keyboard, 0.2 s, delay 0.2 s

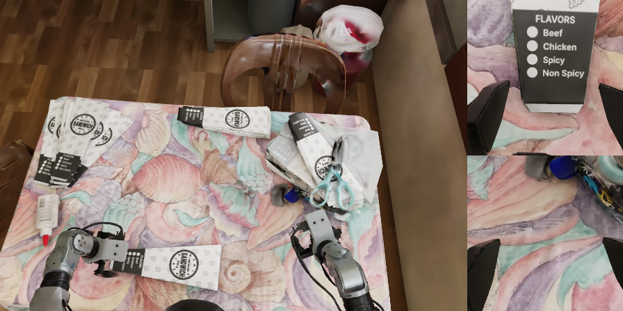R 202 953 245, -20 79 58, 95 1 32, 81. L -302 1028 191, 39 92 -6, -9 -3 -100, 75. Camera 1061, 1 90 44, 100 -1 0

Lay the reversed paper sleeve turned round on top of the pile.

L> a5 r20 q1 l1
